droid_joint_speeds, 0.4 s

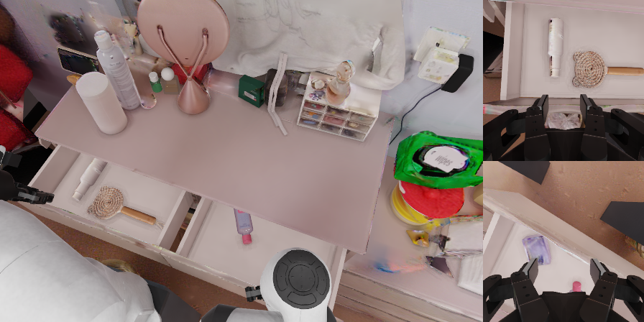R joints -25 -36 117 -159 84 154 119, 134 4 192, 10 2 -99, -48 88 -3, 64. L joints -17 -55 116 -157 81 147 -20, 167 604 190, 31 -10 -95, -3 -99 10, 40. Camera 10 44 951, 45 14 -88, 30 -95 0

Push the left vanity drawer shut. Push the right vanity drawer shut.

[0.34, -0.40, 0.30, 0.21, -0.01, 0.02, 1.15, 0.24, 0.16, 0.04, 0.33, -0.03, 0.55, 0.13, -0.08, 0.53]
